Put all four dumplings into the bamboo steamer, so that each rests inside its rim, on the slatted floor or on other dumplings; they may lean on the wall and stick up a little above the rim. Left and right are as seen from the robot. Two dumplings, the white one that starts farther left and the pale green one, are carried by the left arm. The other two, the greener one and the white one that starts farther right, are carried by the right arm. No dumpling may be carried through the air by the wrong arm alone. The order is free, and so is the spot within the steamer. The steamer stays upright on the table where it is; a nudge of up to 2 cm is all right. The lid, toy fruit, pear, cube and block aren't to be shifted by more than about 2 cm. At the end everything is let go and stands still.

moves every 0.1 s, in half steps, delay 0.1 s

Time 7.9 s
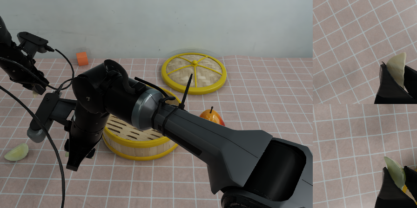C543 R456613336464592519517487598026 L423613387508594533587509451024

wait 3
R507490513502502501500
R516482528502502504500
R534470553505502507500
R545460572507502508500
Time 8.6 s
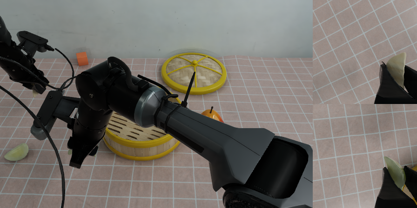C543 R459612339464591519517486598026 L423613387508594533587510451024

R561462587508502509500
R572468596507500508500
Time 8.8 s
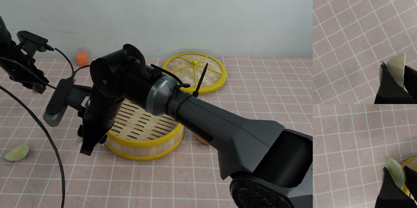C543 R464609346463590521518485597026 L423613387508594534587510451024

R572492599506500505500
R571512597505498504500
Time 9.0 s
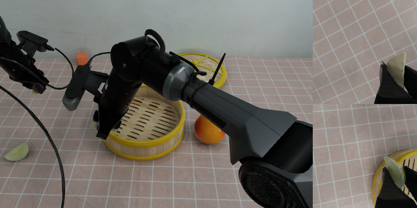C543 R470606355461589523519483597026 L423613387508594534587510451024

R544550576
R519576556
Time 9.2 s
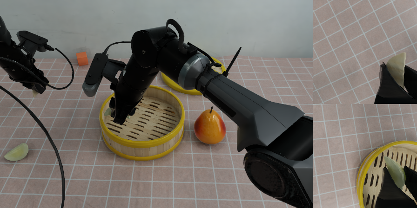C543 R476609363461589524519482596026 L423613387508594534587510451024

R497576536
R481564521
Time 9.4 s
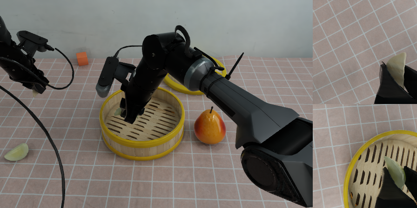C543 R478616366462589523519483597026 L423613387508594534587510451024

R480542512
R480526509
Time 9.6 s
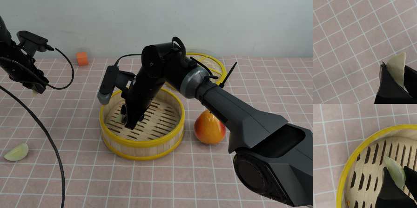C543 R477621367462590522518484597026 L423613387508594534587510451024

R481514508
R482508506
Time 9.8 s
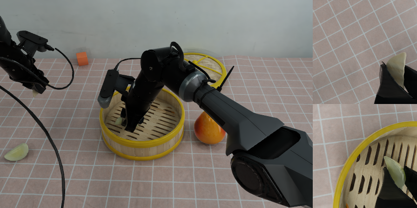C543 R477623367462590522518484597026 L423613387508594534587510451024

R485504506503498505524
R486504504502498504524
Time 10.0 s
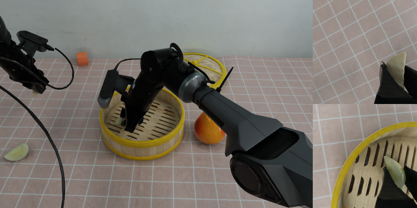C543 R477623368462590522518484597035 L423613387508594534587510451024

R485504503502498504514
R487504500
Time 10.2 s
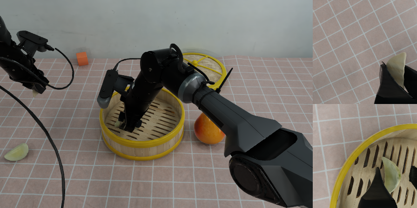C543 R476622368461589523518483597049 L423613387508594534587510451024

R490504497
R493504497
